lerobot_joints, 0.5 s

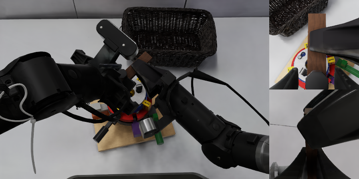R joints 52 85 -32 6 -54 -104, 280 -5 278, 70 70 11, -21 6 98, 10. L joints -55 77 -71 19 50 -12, 254 26 279, 53 -41 -75, -70 -70 -11, 37. Camera -9 9 698, 50 -1 -87, -1 -100 1
{"right_j1.pos": 51.5, "right_j2.pos": 84.8, "right_j3.pos": -32.0, "right_j4.pos": 5.6, "right_j5.pos": -54.5, "right_j6.pos": -104.2, "right_grip.pos": 10, "left_j1.pos": -55.2, "left_j2.pos": 77.3, "left_j3.pos": -70.7, "left_j4.pos": 18.5, "left_j5.pos": 49.9, "left_j6.pos": -11.7, "left_grip.pos": 37}

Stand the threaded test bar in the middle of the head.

{"right_j1.pos": 51.5, "right_j2.pos": 84.6, "right_j3.pos": -32.2, "right_j4.pos": 5.4, "right_j5.pos": -54.8, "right_j6.pos": -104.2, "right_grip.pos": 0, "left_j1.pos": -54.9, "left_j2.pos": 78.0, "left_j3.pos": -69.9, "left_j4.pos": 18.5, "left_j5.pos": 49.2, "left_j6.pos": -11.8, "left_grip.pos": 36}
